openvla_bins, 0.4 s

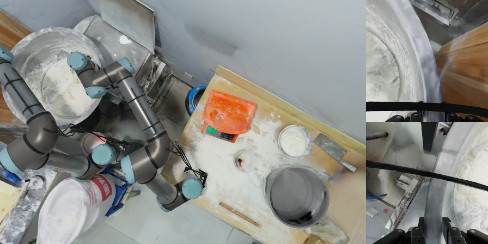R -428 -235 1179, -1 4 100, -100 -2 0, 30. L -967 -241 1173, -9 8 99, -100 -2 -8, 29. Camera 1458, 0 -8 -100

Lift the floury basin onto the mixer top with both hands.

138 121 128 127 129 132 0 138 115 129 128 127 131 1
